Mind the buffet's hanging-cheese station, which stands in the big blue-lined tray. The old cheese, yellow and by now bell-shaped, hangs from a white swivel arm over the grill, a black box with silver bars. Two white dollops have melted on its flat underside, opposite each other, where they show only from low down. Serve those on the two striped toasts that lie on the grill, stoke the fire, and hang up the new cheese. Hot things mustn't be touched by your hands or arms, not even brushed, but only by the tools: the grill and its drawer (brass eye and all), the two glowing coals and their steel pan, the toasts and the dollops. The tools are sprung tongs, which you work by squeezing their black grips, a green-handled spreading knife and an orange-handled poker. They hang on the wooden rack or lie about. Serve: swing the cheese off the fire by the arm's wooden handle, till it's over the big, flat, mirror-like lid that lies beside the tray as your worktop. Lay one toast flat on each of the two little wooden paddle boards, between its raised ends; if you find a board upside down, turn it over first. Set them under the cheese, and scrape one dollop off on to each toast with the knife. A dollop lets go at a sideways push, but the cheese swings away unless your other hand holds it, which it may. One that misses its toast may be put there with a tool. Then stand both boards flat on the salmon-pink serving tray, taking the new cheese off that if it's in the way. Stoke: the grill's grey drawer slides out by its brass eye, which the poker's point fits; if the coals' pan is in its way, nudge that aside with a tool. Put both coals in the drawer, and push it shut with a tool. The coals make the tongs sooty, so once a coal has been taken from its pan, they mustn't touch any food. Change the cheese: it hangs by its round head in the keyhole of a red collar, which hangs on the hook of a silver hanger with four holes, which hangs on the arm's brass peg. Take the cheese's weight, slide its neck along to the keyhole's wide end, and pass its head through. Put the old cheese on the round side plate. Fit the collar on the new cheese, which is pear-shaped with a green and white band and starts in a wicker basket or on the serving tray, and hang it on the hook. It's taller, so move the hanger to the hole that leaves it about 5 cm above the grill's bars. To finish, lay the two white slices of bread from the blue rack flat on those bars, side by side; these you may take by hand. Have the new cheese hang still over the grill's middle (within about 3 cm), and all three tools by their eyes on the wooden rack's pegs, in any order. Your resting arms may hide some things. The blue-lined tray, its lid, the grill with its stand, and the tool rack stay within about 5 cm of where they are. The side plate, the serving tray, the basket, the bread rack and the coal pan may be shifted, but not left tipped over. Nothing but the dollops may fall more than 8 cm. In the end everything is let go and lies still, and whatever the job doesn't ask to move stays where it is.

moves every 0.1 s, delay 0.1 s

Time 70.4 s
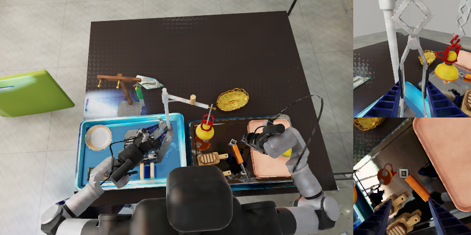C567 R576799339483594529582530452062e617747266 L479777356563514576577498436041e395752252

R487511497490514505500e499496513 L468497514500489500500
R488510496490514504500 L467498515500490500500
R486510495490514504500 L468499515500490500500
R485511495490514504495 L467502515499489500500
R486511496490514504495e497498511 L467501515499490500500
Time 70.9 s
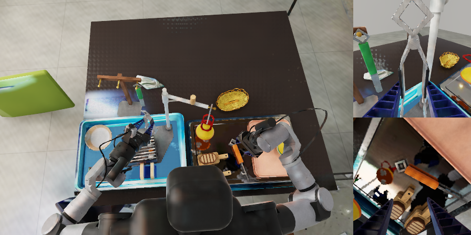C567 R569805337481597516563525426058e614749273 L463776364548514587588497452041e396754246

R487511496490515505495e500495510 L467502515500491501500
R489511496490515504500 L467503516500491501500
R487511496490515504500 L467505516500491500500
R485511496490514505500 L467504516500492500500
R486511495490514505495e496501507 L468505516500493500500
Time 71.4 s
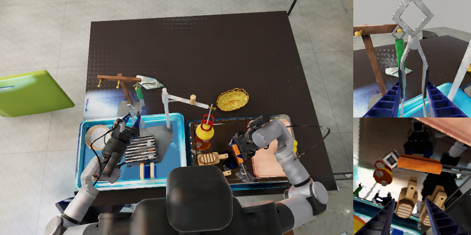C567 R562810335476597505537514408053e612750277 L447778372534515593594498466041e398756246

R486511495489515505495e498499506 L469505517500493500500
R489510497490514504500 L469506518500493500500
R488509497491512504500 L469506518500494500500
R492505498496506502500 L469506517500494500500
R497502499 L469506517500494500500e505504509
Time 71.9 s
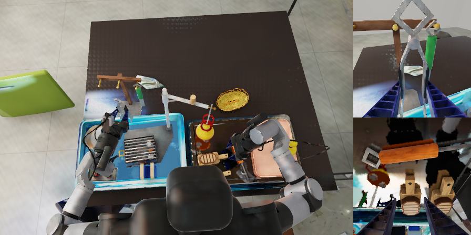C567 R557815333469595496516501401049e610751279 L431781381523515596597498477041e399757249

Re505493501 L470506517500494500500
Re505492502 L470505517500493500500
L481503510500496500500
L484503509500497500500
L482504510500497500500
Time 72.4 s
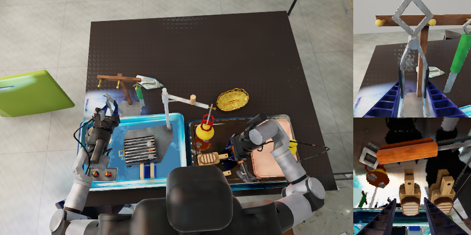C567 R557815332470595496516501401049e610750279 L419783387515515598599498485041e400758254

L483504510500497500500
L489503506500498500500
L490502505500498500500
L491502505
L492501505500498500500
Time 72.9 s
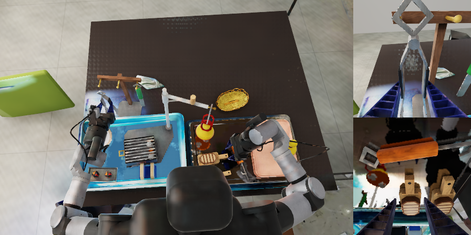C567 R556815333470595496516501401049e611750279 L413785391511515598599498489041e401758257

Re503495501 L493501504
Re504494502 L494501503
L495501503501499500500
L494501503
L494501503500498500500
